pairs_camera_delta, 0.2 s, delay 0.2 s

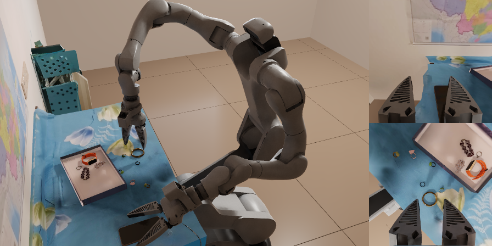R -224 95 1628, -1 83 56, -94 -20 28, 80. L -164 353 1192, -87 48 -4, -33 -53 78, 119. Base. Camera 1060, 0 -83 -56

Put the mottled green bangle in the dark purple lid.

R: position x=+7 y=-1 z=+3 rotation rx=+0.1 ry=+1.2 rz=-0.1 grip=+2 | L: position x=+0 y=+0 z=+0 rotation rx=+0.0 ry=+0.0 rz=-0.1 | base forward=+0 left=+0 turn_left=+0.0
